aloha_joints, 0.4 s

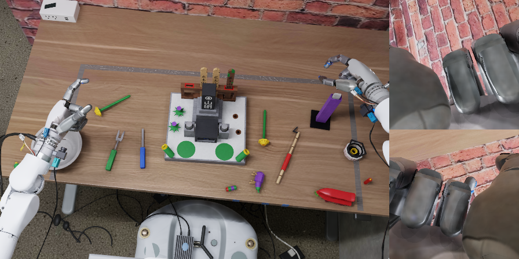R joints -39 -73 -10 -98 24 -15 27, 643 -334 304, 24 74 -64, -91 40 12, 36, tips -26 -141 240, -23 -186 241, -2 -142 143, 18 -144 136, 36 -150 126. L joints 95 54 -20 -110 -59 -16 -14, 484 333 320, 37 -91 18, 89 29 -35, 95, tips -62 112 232, -64 223 230, -14 143 136, 7 145 130, 26 152 122. Camera -9 -10 1352, 38 4 -92, 10 -100 0
[1.659, 0.946, -0.347, -1.913, -1.032, -0.275, -0.251, 1.00, -0.062, 0.112, 0.232, -0.064, 0.223, 0.230, -0.014, 0.143, 0.136, 0.007, 0.145, 0.130, 0.026, 0.152, 0.122, -0.676, -1.277, -0.180, -1.704, 0.417, -0.265, 0.469, 0.38, -0.026, -0.141, 0.240, -0.023, -0.186, 0.241, -0.002, -0.142, 0.143, 0.018, -0.144, 0.136, 0.036, -0.150, 0.126]

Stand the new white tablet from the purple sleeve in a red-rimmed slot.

[1.662, 0.946, -0.350, -1.913, -1.033, -0.275, -0.254, 1.00, -0.062, 0.112, 0.232, -0.064, 0.223, 0.230, -0.014, 0.143, 0.136, 0.007, 0.145, 0.130, 0.026, 0.152, 0.122, -0.555, -1.291, -0.255, -1.620, 0.137, -0.149, 0.657, 0.23, -0.023, -0.147, 0.238, -0.021, -0.178, 0.239, -0.002, -0.142, 0.143, 0.018, -0.144, 0.136, 0.036, -0.150, 0.126]
